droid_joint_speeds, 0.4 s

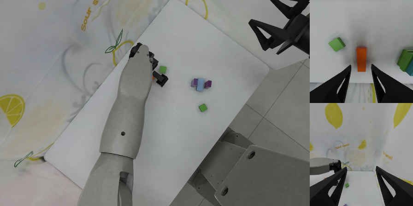R joints 37 -3 -29 154 -20 -35 12, 354 -328 437, 99 1 -11, 1 -100 0, 74. L joints 61 11 -94 -69 -33 -25 69, 553 -110 49, -1 0 -100, -1 100 0, 52. Camera 406 17 839, 4 -6 -100, -79 -61 0

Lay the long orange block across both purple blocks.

[0.00, 0.00, 0.00, 0.00, 0.00, 0.00, 0.00, 0.17, -0.04, -0.03, -0.01, 0.09, -0.05, -0.02, -0.07, 0.41]
